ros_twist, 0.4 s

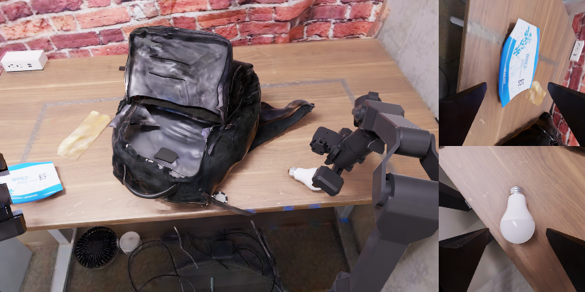R 341 -315 65, 20 29 -94, 78 -62 -3, 79. L 347 440 88, 64 16 -75, 72 21 66, 86. Camera -120 -25 739, 65 -4 -76, -9 -100 -2

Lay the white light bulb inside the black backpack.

right_twist: {linear: {x: 0.005, y: 0.012, z: -0.031}, angular: {x: 0.00, y: 0.00, z: 0.00}}
right_gripper: {position: 0.079}
left_twist: {linear: {x: 0.000, y: 0.000, z: 0.000}, angular: {x: 0.00, y: 0.00, z: 0.00}}
left_gripper: {position: 0.086}
